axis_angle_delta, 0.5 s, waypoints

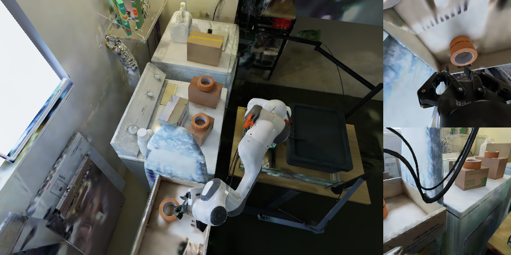R 397 641 170, 54 -17 -82, 36 93 4, 52. Camera 277 834 1257, 13 -50 -85, -97 -24 -1

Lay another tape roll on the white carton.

position: 2.2 -1.1 -7.1; rotation: -0.87 0.37 -0.33 2.2; gripper: 5.2
